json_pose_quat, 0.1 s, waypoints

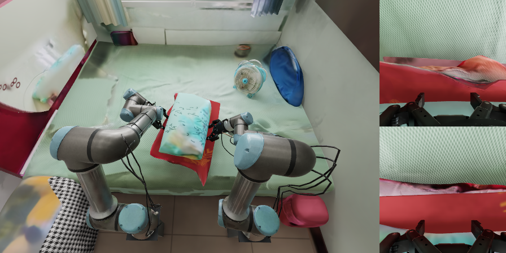R 526 -62 127, 14 67 -73, -98 20 0, 88. L 569 202 171, -11 -63 -77, 99 -17 -1, 88. Camera -96 39 1116, 56 1 -83, 1 -100 0
{"right": {"position": [0.526, -0.062, 0.127], "rotation": [0.285, -0.589, 0.719, 0.234], "gripper": 0.088}, "left": {"position": [0.569, 0.202, 0.171], "rotation": [0.217, 0.717, 0.608, -0.262], "gripper": 0.088}}

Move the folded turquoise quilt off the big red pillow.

{"right": {"position": [0.526, -0.062, 0.126], "rotation": [0.285, -0.587, 0.720, 0.235]}, "left": {"position": [0.567, 0.191, 0.169], "rotation": [0.218, 0.718, 0.607, -0.262]}}
